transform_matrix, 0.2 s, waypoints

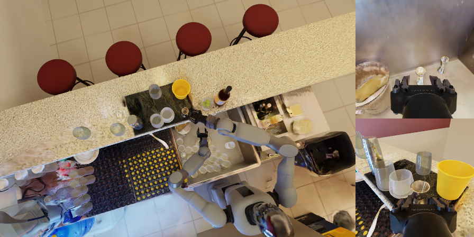R 685 215 717, 62 61 -50, 70 -71 0, 31. L 597 58 199, 72 -25 -65, -33 -94 0, 54. Camera 449 338 1949, 17 -5 -98, -29 -96 0
right matrix: 0.358 0.702 0.615 0.685 0.355 -0.712 0.606 0.215 0.864 0.001 -0.504 0.717; gripper: 0.031
left matrix: 0.611 -0.328 0.721 0.597 -0.213 -0.945 -0.249 0.058 0.762 -0.002 -0.647 0.199; gripper: 0.054

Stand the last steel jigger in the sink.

right matrix: 0.356 0.702 0.616 0.674 0.352 -0.712 0.608 0.207 0.866 0.001 -0.501 0.719; gripper: 0.000
left matrix: 0.613 -0.320 0.723 0.596 -0.208 -0.947 -0.243 0.063 0.762 -0.002 -0.647 0.209; gripper: 0.055
